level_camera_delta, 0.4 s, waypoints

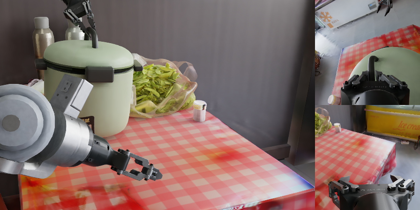R -27 343 591, 51 58 64, 79 -1 -62, 102. L -203 178 1130, 52 65 -55, -85 41 -32, 20. Camera 519, 1 35 94, 100 -2 0

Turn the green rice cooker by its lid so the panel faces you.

L513498493478477508480
